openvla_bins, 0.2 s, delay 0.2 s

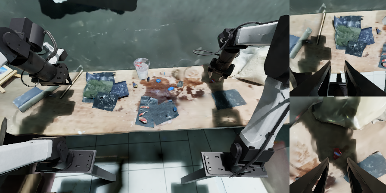R 368 -102 698, 12 47 88, 83 44 -35, 45. L -310 -55 517, 2 24 97, 100 -1 -2, 34. Camera 559, -3 -58 -81

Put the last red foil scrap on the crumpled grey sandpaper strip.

128 128 128 128 128 128 114 128 129 128 128 129 128 90
